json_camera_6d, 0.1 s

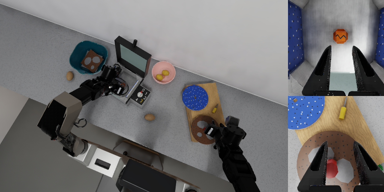R 352 134 700, 24 -43 87, 93 35 -9, 39. L -142 -66 822, 27 -17 95, 83 54 -14, 32. Camera 907, 0 -24 -97
{"right": {"position": [0.352, 0.134, 0.700], "rotation": [0.263, -0.835, -0.482, 0.934, 0.345, -0.088], "gripper": 0.039}, "left": {"position": [-0.142, -0.066, 0.822], "rotation": [0.490, -0.823, -0.288, 0.829, 0.542, -0.137], "gripper": 0.032}}

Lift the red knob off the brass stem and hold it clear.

{"right": {"position": [0.340, 0.153, 0.687], "rotation": [0.216, -0.841, -0.496, 0.957, 0.284, -0.065], "gripper": 0.040}, "left": {"position": [-0.142, -0.066, 0.822], "rotation": [0.490, -0.823, -0.288, 0.829, 0.542, -0.137], "gripper": 0.032}}
